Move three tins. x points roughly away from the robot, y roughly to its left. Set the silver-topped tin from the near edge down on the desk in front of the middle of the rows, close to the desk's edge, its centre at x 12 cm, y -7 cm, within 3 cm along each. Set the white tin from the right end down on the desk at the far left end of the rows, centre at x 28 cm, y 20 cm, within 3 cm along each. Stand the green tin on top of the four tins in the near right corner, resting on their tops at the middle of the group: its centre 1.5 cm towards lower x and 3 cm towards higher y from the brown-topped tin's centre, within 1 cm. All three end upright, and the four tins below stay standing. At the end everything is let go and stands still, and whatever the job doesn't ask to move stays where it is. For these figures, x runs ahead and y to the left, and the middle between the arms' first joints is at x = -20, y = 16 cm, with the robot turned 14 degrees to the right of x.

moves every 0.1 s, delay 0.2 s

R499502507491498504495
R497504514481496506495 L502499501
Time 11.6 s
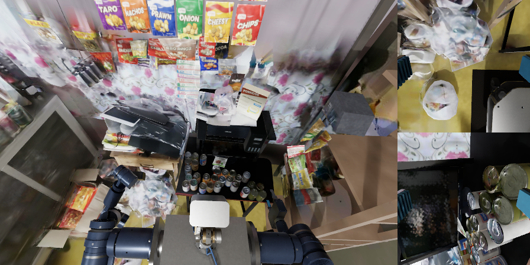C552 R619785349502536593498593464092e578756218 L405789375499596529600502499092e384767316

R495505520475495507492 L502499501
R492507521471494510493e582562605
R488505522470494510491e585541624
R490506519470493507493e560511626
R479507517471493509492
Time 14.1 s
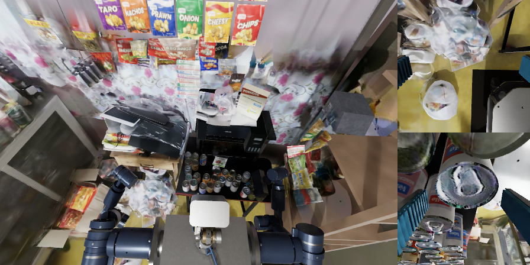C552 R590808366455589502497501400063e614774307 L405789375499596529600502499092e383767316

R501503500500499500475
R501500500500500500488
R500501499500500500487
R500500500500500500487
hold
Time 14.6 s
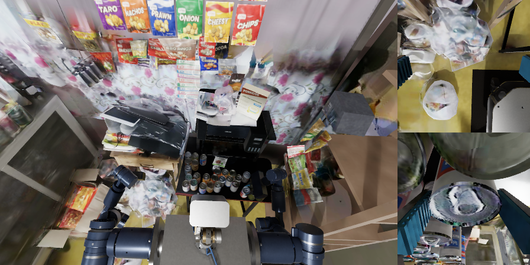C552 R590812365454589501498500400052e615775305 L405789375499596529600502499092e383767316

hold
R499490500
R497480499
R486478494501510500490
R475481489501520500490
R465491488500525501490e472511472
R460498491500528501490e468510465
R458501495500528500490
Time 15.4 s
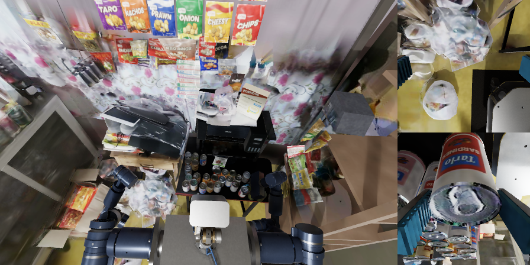C552 R583803363456589511476500403052e607776302 L405789375499596529600502499092e383767316

R456500500500528500490
R458503506500525500490
R461507509500523500490
R472507507500517500490e492499489
R480506506500512500490e504501497
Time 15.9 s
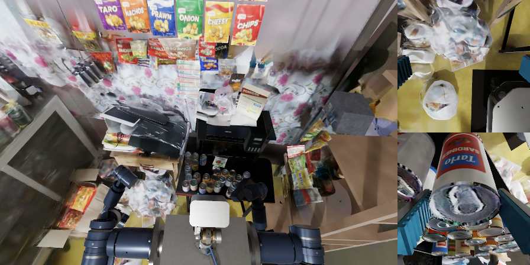C552 R561804364467589531431500428052e588777286 L405789375499596529600502499092e383767316

R490504503500505499490
R497501501
hold
hold
R501504500
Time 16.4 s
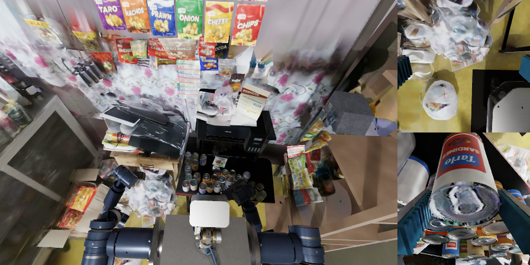C552 R553806366472589536421500439052e585777283 L405789375499596529600502499092e383767316

R501508500
R500509499
R500509499e518505500
R501508500e521506502
R503509500
R500506500500500500516
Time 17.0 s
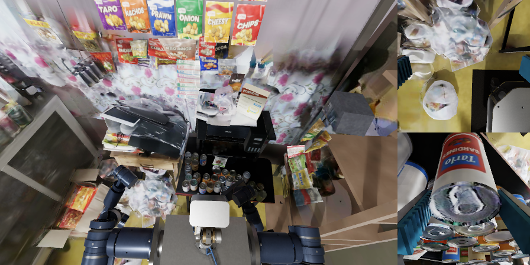C552 R553810366473589536420500439052e589778282 L405789375499596529600502499092e383767316

R500502500500500500516
R500500500500500500506e507501502
Re507501502
hold
hold
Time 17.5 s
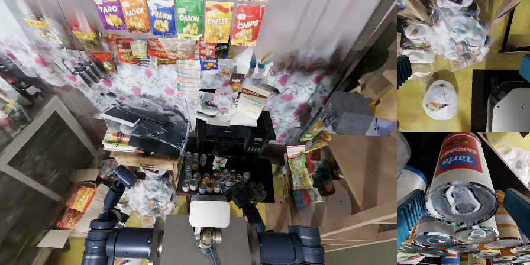C552 R554812365473589536420500439068e592779282 L405789375499596529600502499092e383767316

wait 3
R500487500
R500474500
R504461503501503500500
R507450505501505501500
R523469517504518501500e500495517
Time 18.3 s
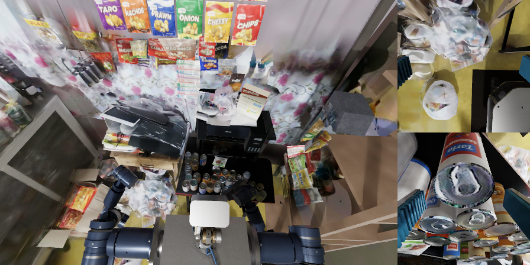C552 R554804366473589536420500440068e591778286 L405789375499596529600502499092e383767316

R539488528506530501500e509502503
R546498530506532500500
R545499530507532500500
R545500529507533501500
R544500528506532501500
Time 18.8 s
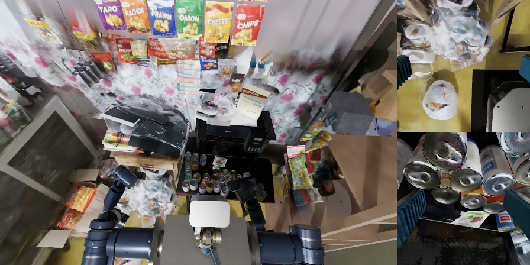C552 R570792377491585552402502480068e590776292 L405789375499596529600502499092e383767316

R544502529506531500495
R543503529506530500495e506497516
R529510519503517500500e512500511
R517515511501505499500
R507510504
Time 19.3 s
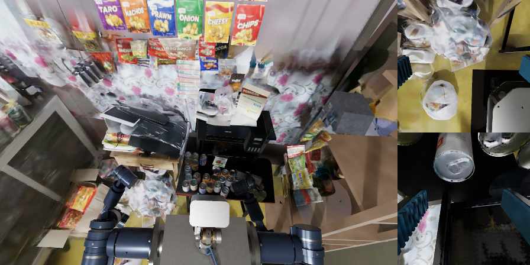C552 R594794391522579557407499537064e591776295 L405789375499596529600502499092e383767316

R502503501
hold
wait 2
R500510503500498501500
R501521506500497501500
R501524504
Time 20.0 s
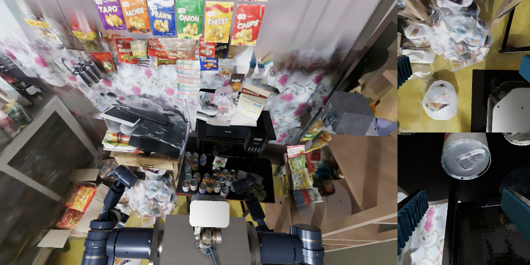C552 R597798394524579557408500539064e594776295 L405789375499596529600502499092e383767316

R501525503500498500500
R500522501
R500518500
R501510500500500499475
R501503500500500499475
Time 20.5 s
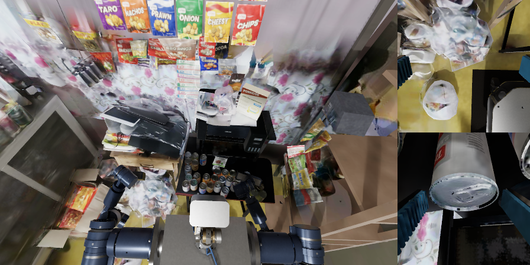C552 R597809395521579558407499536064e597778291 L405789375499596529600502499092e383767316

R500500500500500500487
R500500499500500500487
R500500499500500500487
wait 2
R500487500
R500474500
R500460501
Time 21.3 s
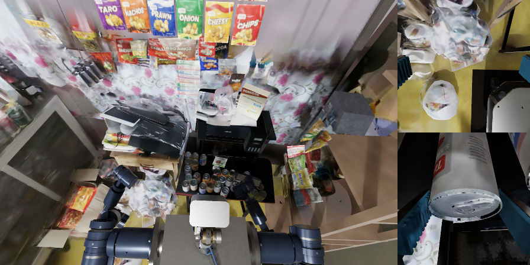C552 R597811395522579557407499536052e597778291 L405789375499596529600502499092e383767316

R499452501
R497448500
R494448499500499500490
R470465495500489501490
R447485491500481501490
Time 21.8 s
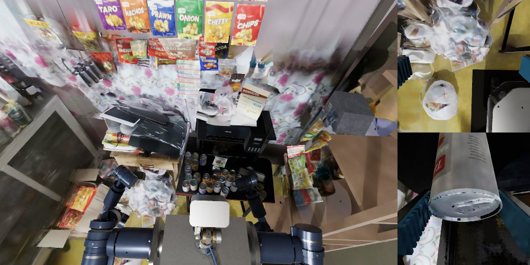C552 R597791395522579557407500536052e594774300 L405789375499596529600502499092e383767316

R438495488500479500490
R436498488500478500490
R436500488500478500490e495499497
R437500488500479500490e497498501
R437500489500478500490
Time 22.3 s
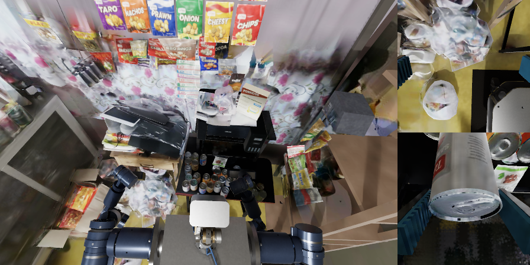C552 R568781391501579561400500501052e586771302 L405789375499596529600502499092e383767316

R436500490500478500490
R437500493500479500490
R436500495500479501490e495489516
R435499497500478501490e497486521
R436499499500478500490
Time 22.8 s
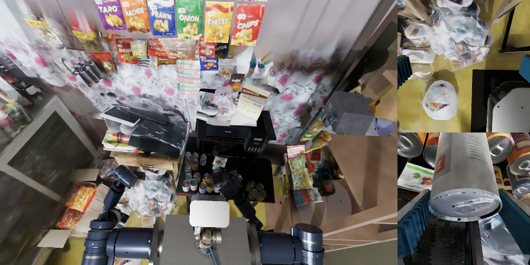C552 R538782387479579557406500465052e582769303 L405789375499596529600502499092e383767316

R435498500500479500490
R435498500500479500490
R435498500500479501490e489470528
R436500500500480501490e488464529
R442501502501481500490
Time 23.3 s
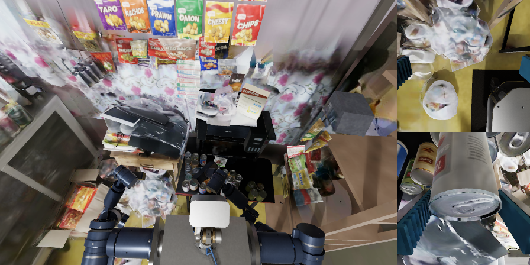C552 R499782387456580541431500427052e576757314 L405789375499596529600502499092e383767316

R449505500500483500490
R470509500500491501490
R489516500
R497511500e504499504
R500502500e505497506
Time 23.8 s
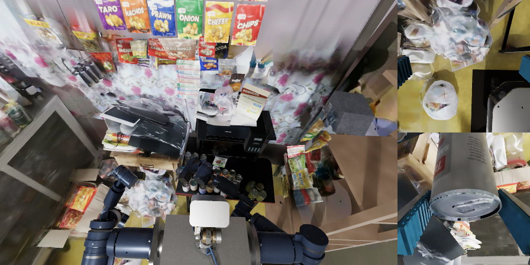C552 R474785387445579528453499412052e569742323 L405789375499596529600502499092e383767316

hold
hold
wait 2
R500512499
R500524499
R501531499
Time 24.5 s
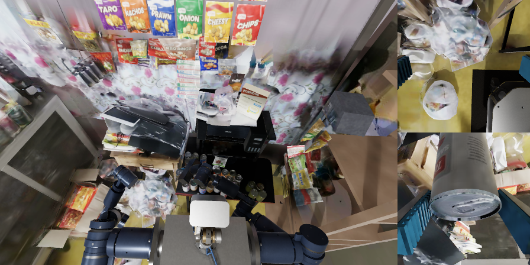C552 R474788387445579528454499411052e570743324 L405789375499596529600502499092e383767316

R502536499e505507498
R501535498e504505499
R502533499
R501523499
R501515499
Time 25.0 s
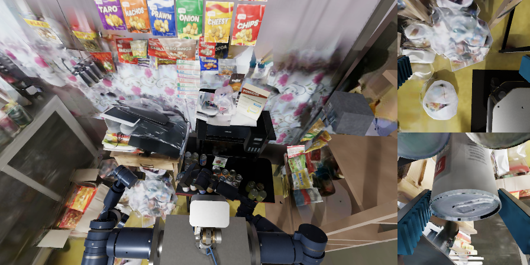C552 R475805387446579529453500412052e571746322 L405789375499596529600502499092e383767316

R499507500500499500514
R499501500500499500511e503495506
Re504496506
hold
hold
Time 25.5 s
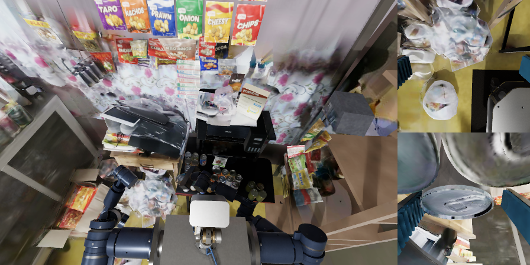C552 R475811386445579528454499411064e571747321 L405789375499596529600502499092e383767316

hold
hold
hold
R500489500 L512499505501503499500
R500477500 L524498510502506499500
R502464501 L538496517504510498500
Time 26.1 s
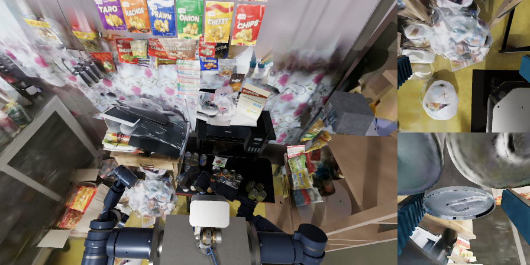C552 R474810386445579528454499411063e572747322 L405789375499596529600501499092e384767317

R502454500 L548495521505512498500e507492517
R523461497502507502500 L554494523505513498500e508490520
R542471493504513504500 L555493524505514498500
R551482489505515505508e549538491 L554494525505514497500
R558489489506516505508e546538482 L555494527505514497500
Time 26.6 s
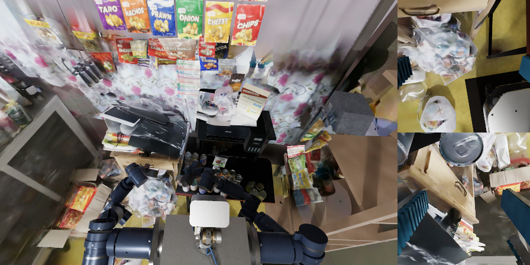C552 R477791386444577531450499413063e578747326 L426787384507594534598499481092e388765323

R559492489505516504507 L552496529505513497500
R558490488505517505500 L551497531505513497500
R555491489505516505505 L549499535506513497490
R554490489505515505500e521526461 L547500537505513497490
R544493491503513504500e513521464 L546501540505512497489
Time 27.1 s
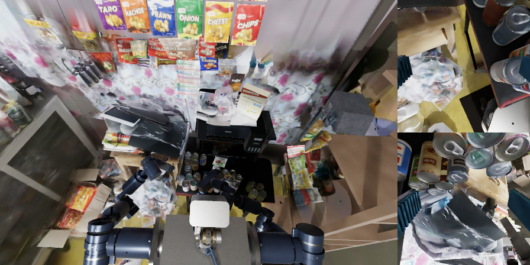C552 R508783380451568555426501433076e601766315 L455785398522590539590497456092e399760332

R533495493502510503500 L544502542505512497492
R516498496501505501500 L542503542505512497490
R503501498 L542502543505512497491
L542503543504512498489
L543501543505512497491
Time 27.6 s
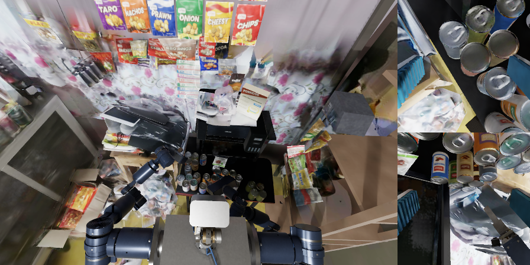C552 R528780375460562568414500450079e608775301 L482788421537584539574498433070e412749342

L535510530504508497494
L526523516502505499500
L516524506501503500500
L509518499
L504510498
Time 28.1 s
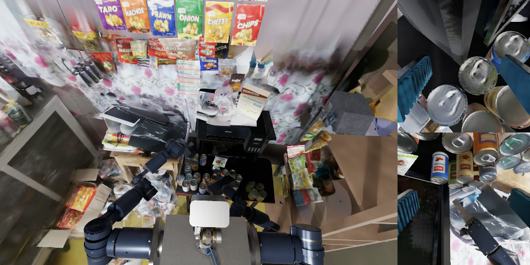C552 R528780375460562568414500450079e608775301 L499794436546580537562501422058e427735348

L501503499
hold
hold
L502507498499502500500
L506515495498504501500
L506514495
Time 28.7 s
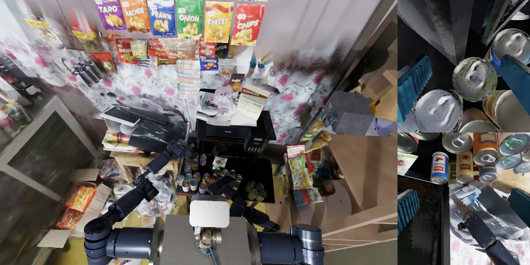C552 R528780375460562568414500450079e608775301 L501800436547580537562500421058e429735348

L505511497
L502512499
L501511499
L501510500
L500509500
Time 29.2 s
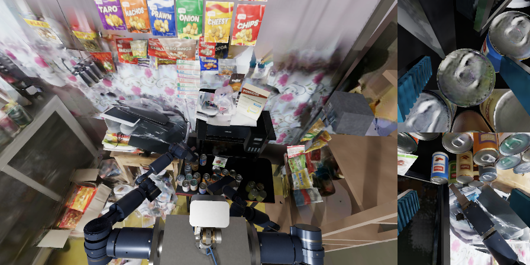C552 R528780375460562568414500450079e608775301 L503806434547581535559500420058e433733347

L500505500500500500480
L500501500500500500480
L500500500500500500487
L500501500500500500487
L500500500500500500487
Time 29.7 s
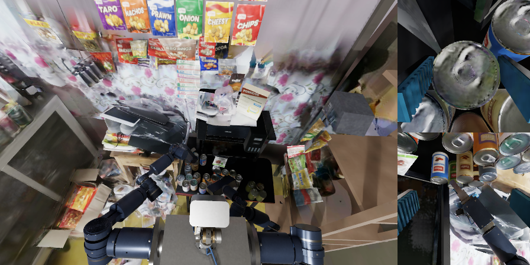C552 R528780375460562568414500450079e608775301 L503810434547581534559500419052e434732347

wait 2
L501488499
L501475498
L499468498
L499463498
L499461497
L499460497
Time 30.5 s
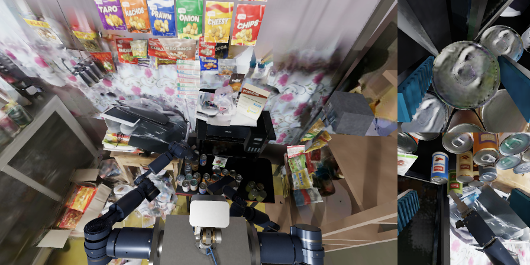C552 R528780375460562568414500450079e608775301 L504798433548581534559499420052e430734347

L501464484
L503466471
L511483458500506500490
L520495451500511500490
L524500449500511501490
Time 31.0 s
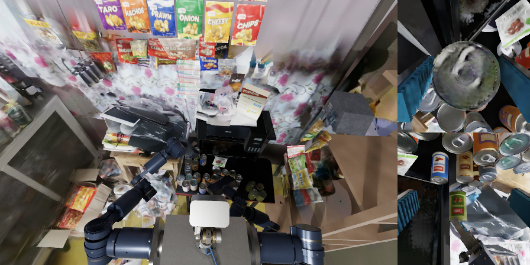C552 R528780375460562568414500450079e608775301 L505779427548581534560499420052e426736348

L526500448500511500490
L525501451500511500490
L524501452500511500490
L519501462500509500490
L515501471500507500490
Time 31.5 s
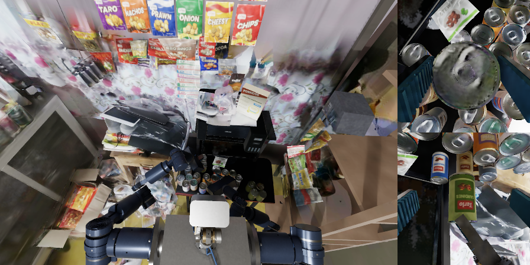C552 R528780375460562568414500450079e608775301 L518777397554581523540500408052e426746343

L507500485500503500490
L501500496
hold
hold
R495507509
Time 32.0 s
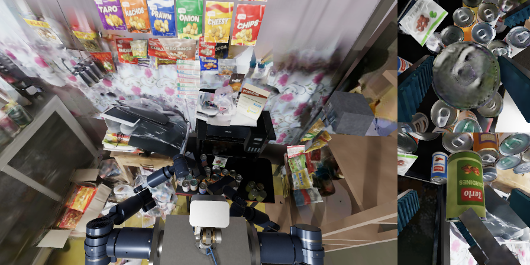C552 R528780375460562568414500450079e608775301 L523778387556581519532500405052e428749341

R489514517501499500500
R485517521501499500491
R484519523500500500491
R487516520
R491512514e492500499
R495506507500500500467e494501497
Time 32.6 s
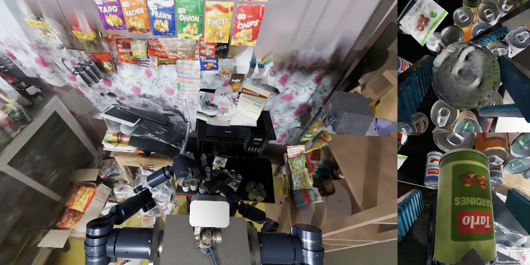C552 R522788384460562568414501449072e607774303 L523778387556581519532500405052e428749341

R498502501500500500467
R499500500500500500484
R499500500500500500487
R500499500500499500487
R500499500500500500487
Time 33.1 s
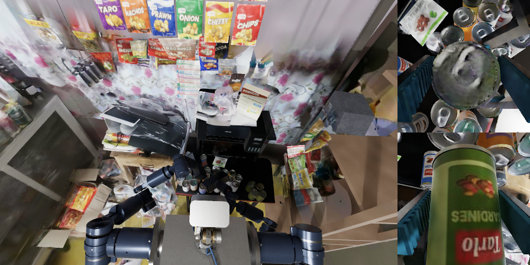C552 R520791387460562568414500449052e605774303 L523778387556581519532500405052e428749341

hold
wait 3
L500500500500500500514
L500500501500500500511
L498495500
L496489499
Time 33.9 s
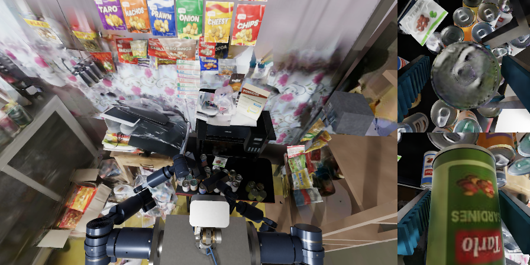C552 R520791387460562568414500449052e605774303 L523778387556581519532500405062e428748341

R513501499500504500490 L489479496e501497502
R525501498500509500490 L482470494e499495503
R539502496500516500490 L467478494
R550501495500520500490 L455487494
R557501493500522500490e497512465 L450495494
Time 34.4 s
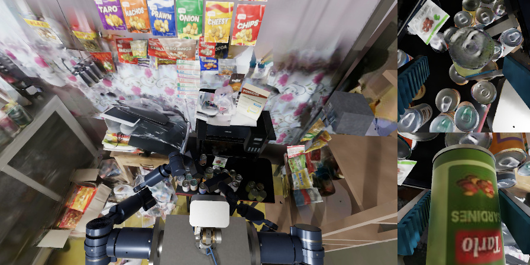C552 R527791387467562571409500458052e605775299 L516768385556581519532500405063e426748341

R560502493500523500490e494510463 L450499494
R560503491500522500490 L460500495
R559501491500521500490 L471500496
R558502489500519500490 L485501498
R559501488500518500490e504504474 L496501500
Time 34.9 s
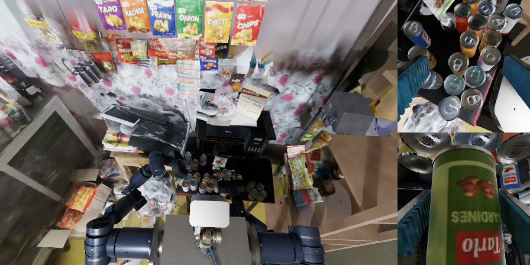C552 R558791382498561579400499498052e605780284 L493765383556581519533500405063e411751341

R559501487500516499490e505503473
R557501485500514500490
R559501485500514500490
R558501485500514499490
R553503486500512500490e508500478
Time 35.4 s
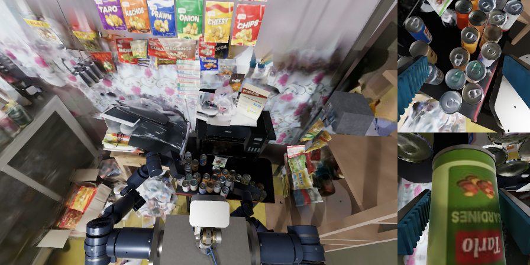C552 R589792375522561576404499529052e609782272 L491765382556581519533500406063e409752340

R546506487500510500490e506500478
R526513492499506500490
R508519498
R501511500
R501502499
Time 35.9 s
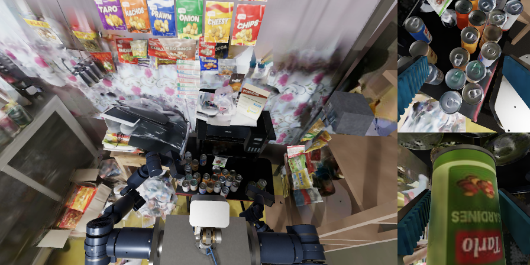C552 R611796369536562570411499546052e614782263 L491765382556581519533500405063e409752340

hold
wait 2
R501503501
R501507502
R501508502
R502508502
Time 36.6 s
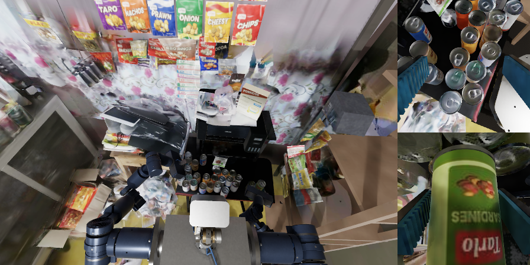C552 R611799369535562570411499546052e615781262 L491765382556581519533500405063e409752340

R501505501500500500529
R500502500500500500529
R500500500500500500516
hold
hold
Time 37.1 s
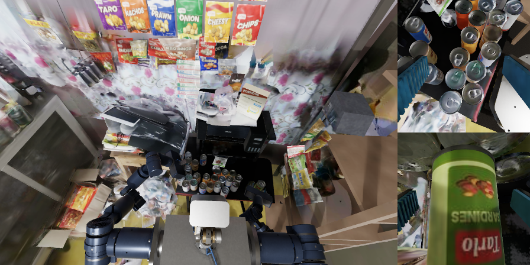C552 R612801369535562570411499546081e616781261 L491765382556581519533500405063e409752340

hold
R496493491
R493485483
R490480478500500500509
R489477476500500500509
R489471478500500500505
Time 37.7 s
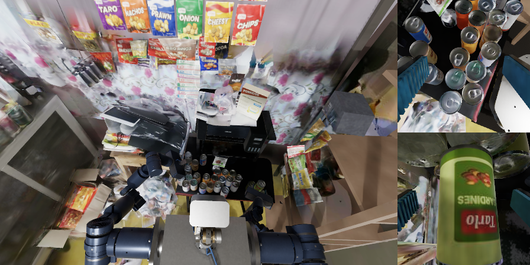C552 R611798366536562570411499546081e615781259 L491765382556581519533500405063e409752340

R490466480e470499497
R493471486e471498499
R495478491
R498488495
R499496499
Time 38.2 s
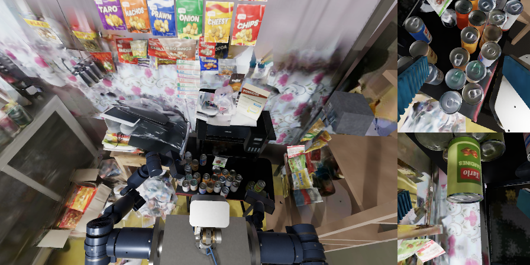C552 R605782355536562570411500545092e603780257 L491765382556581519533500405063e409752340

hold
hold
hold
hold
hold
